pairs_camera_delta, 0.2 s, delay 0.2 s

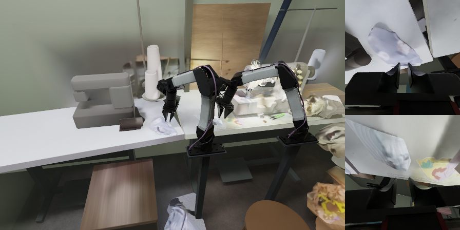R 314 5 1236, -25 76 60, 96 10 26, 36. L -25 25 1188, -5 72 70, 95 25 -19, 23. Camera 767, -1 -82 -57

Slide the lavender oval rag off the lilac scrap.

R: position x=-2 y=-1 z=-1 rotation rx=-0.1 ry=-0.1 rz=+0.3 | L: position x=-2 y=-2 z=-2 rotation rx=+0.0 ry=-0.7 rz=+0.5 grip=+1
